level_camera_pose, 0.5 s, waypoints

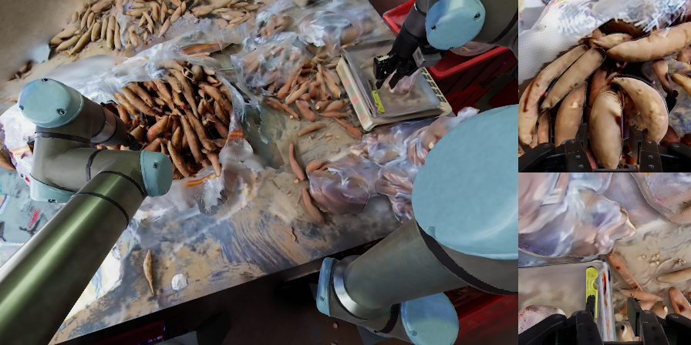R 360 543 512, 0 100 -1, -99 0 -12, 36. L -374 582 354, -15 92 35, -80 -32 50, 47. Camera 1536, -1 92 39, 100 1 0
R590636378500600499401500488036 L407645338485592535420468550047

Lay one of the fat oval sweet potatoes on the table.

L406649339485592535420468550007
